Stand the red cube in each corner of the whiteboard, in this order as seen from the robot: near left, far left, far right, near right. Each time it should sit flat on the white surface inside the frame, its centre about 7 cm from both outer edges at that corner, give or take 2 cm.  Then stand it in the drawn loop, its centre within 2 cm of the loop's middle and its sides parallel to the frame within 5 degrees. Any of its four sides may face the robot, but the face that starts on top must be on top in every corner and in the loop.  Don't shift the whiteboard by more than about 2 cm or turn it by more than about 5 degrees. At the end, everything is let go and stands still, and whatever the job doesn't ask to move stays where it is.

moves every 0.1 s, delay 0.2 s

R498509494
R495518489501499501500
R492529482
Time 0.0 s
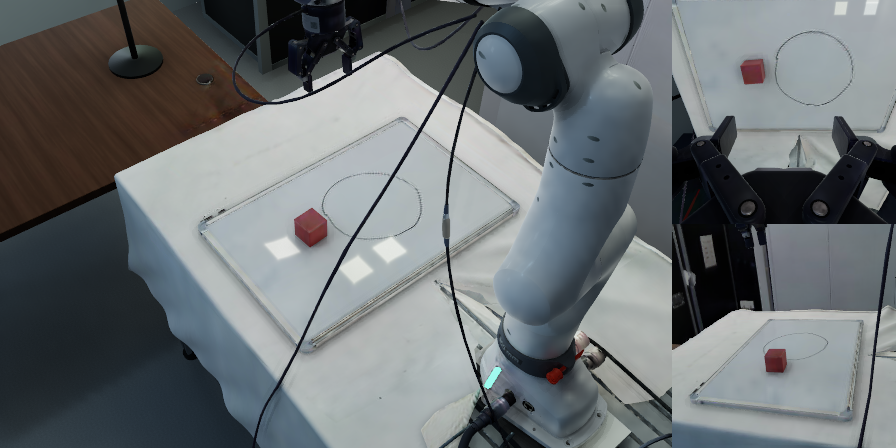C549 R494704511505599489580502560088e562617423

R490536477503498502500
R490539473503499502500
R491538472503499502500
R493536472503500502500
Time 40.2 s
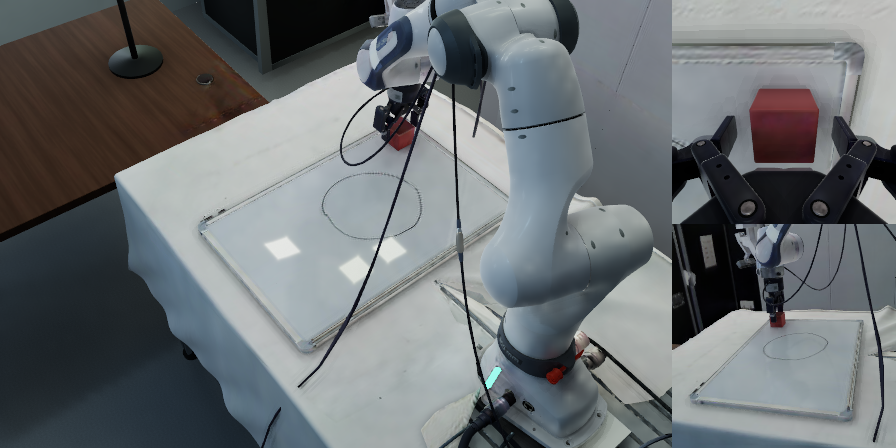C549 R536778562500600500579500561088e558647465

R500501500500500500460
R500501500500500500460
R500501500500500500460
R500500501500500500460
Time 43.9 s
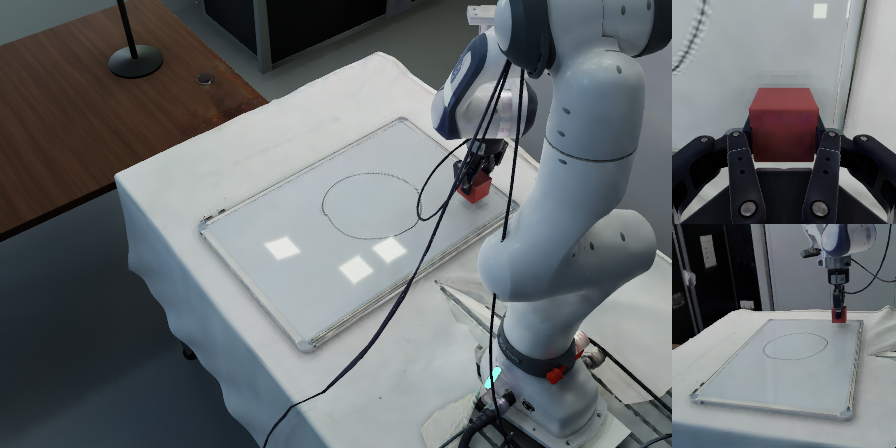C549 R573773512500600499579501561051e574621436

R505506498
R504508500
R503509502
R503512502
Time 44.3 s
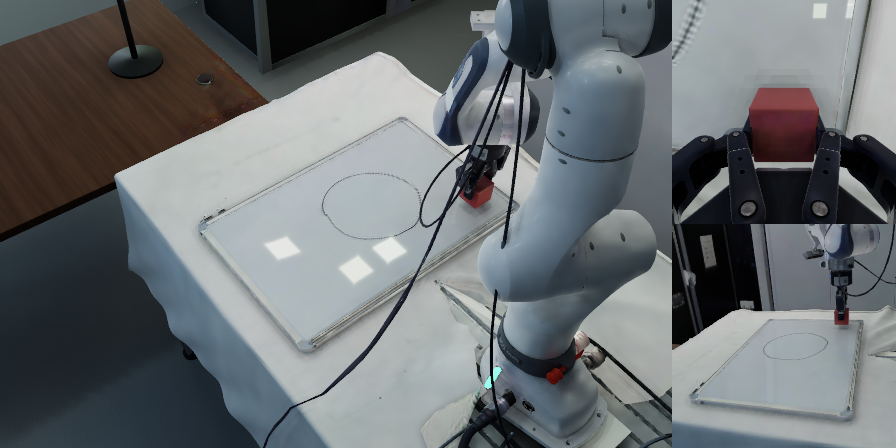C549 R574774510500600499579500561051e574621437

R503512503
R503512503
R502510503
R501507503
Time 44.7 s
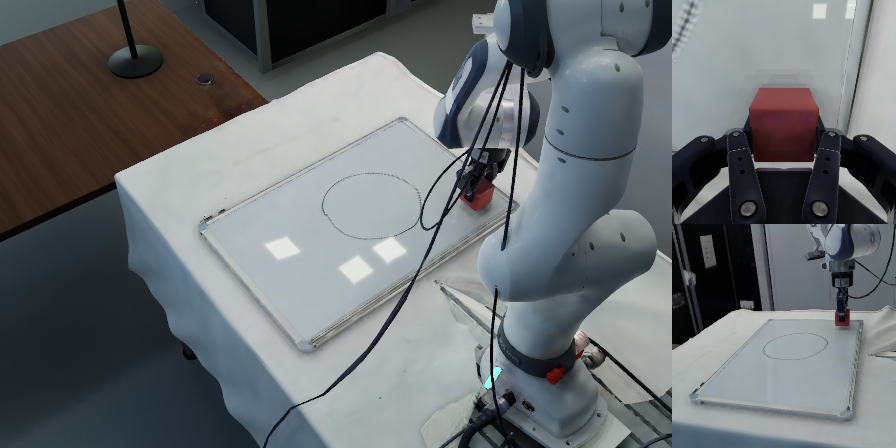C549 R575776510500600500579500561051e574621438

R501505504
R501504504
R501504504
R501504504
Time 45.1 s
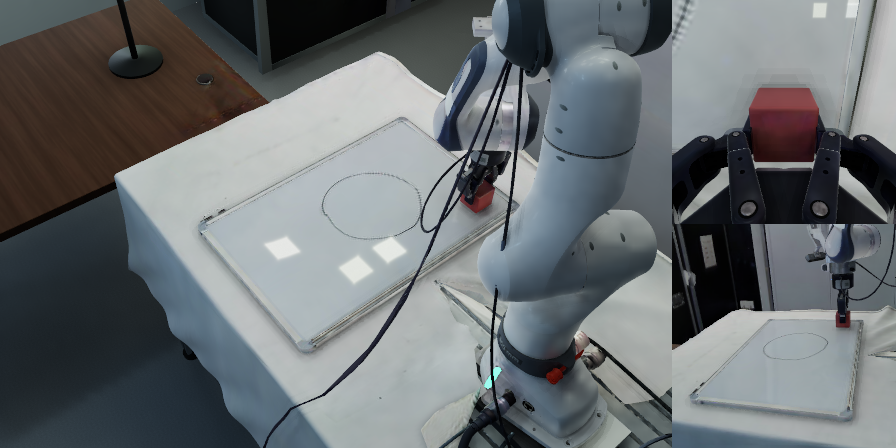C549 R575777510500600499579500561051e573622439

R501504504500500500537
R500503503500500500537
R500502504500500500537
R499501504500500500530
R500500503500500500517
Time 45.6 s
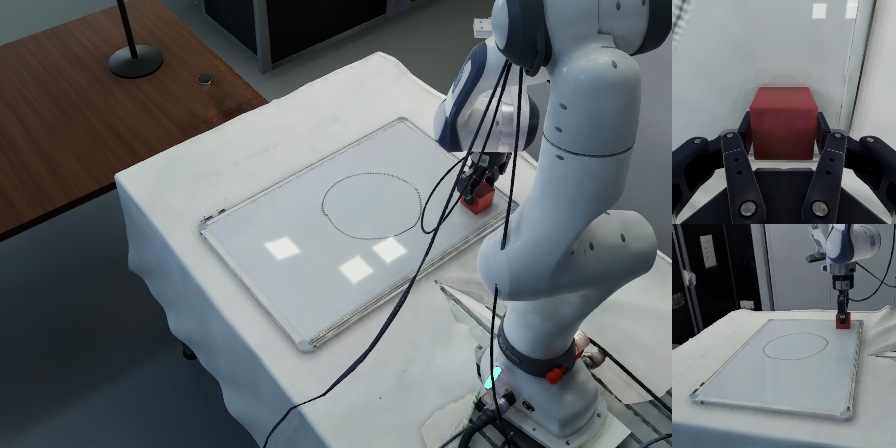C549 R575778510500600500579500561064e573622439

hold
hold
hold
hold
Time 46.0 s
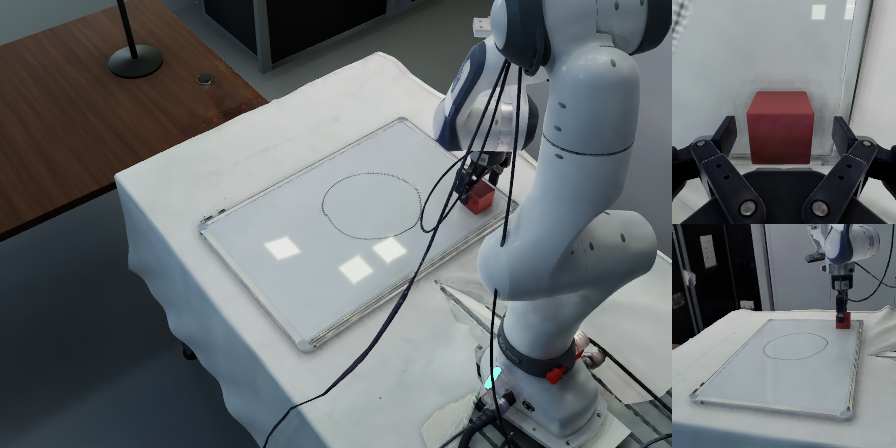C549 R575778511500600500579500561088e573622440

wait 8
R500500499500500500460
R500500499500500500460
R500500499500500500460
R500500499500500500460
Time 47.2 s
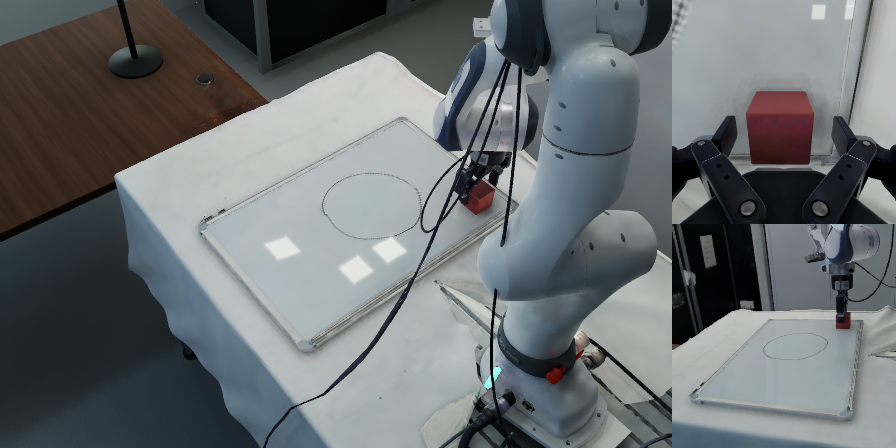C549 R575778511500600500579500561079e573622440

R500500499500500500460
R500500499500500500460
R500500499500500500460
R500500499500500500460
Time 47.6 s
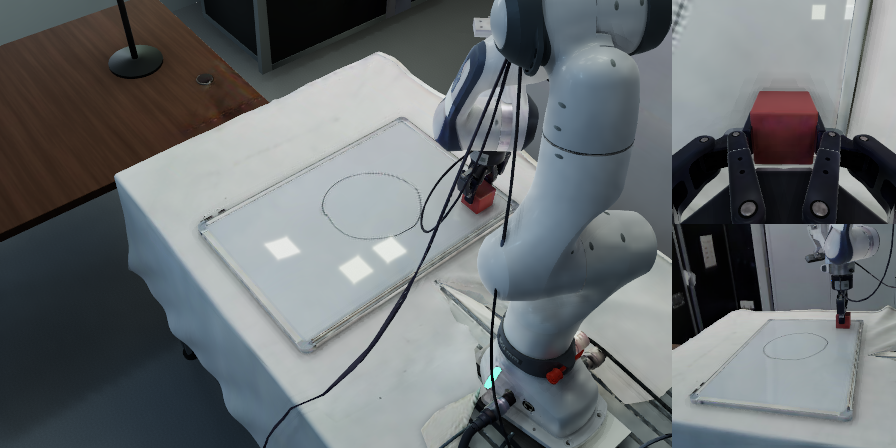C549 R575778511500600500579500561051e573622440

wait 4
R499493499
R498485499
R488475498
R478466499
R465465500
R456468500
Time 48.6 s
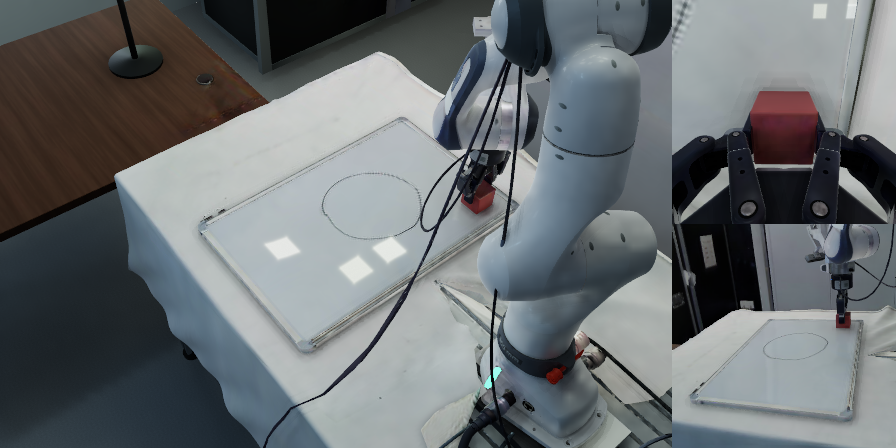C549 R574777511499600499579501561051e573622439

R452477500
R450485499
R452490499500499498490
R453492501
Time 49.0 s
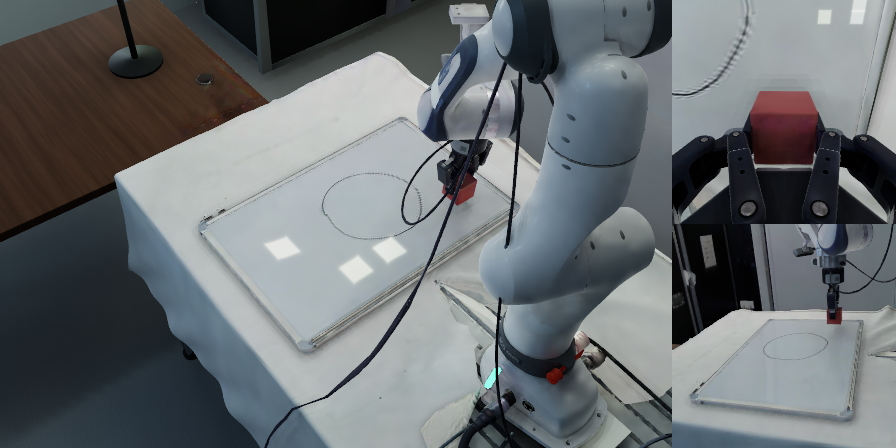C549 R562770510498600500579502561051e572619433

R453492504
R454493506
R453495506501501497490
R452498507501501497490
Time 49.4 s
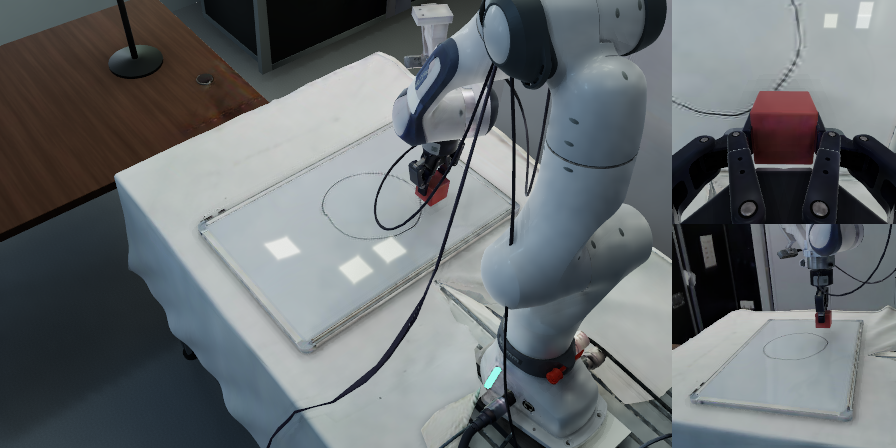C549 R547769509497600499578503562051e568619432

R452500507501501497490
R455503508501500497490
R457505508500500497490
R463509509500500497490
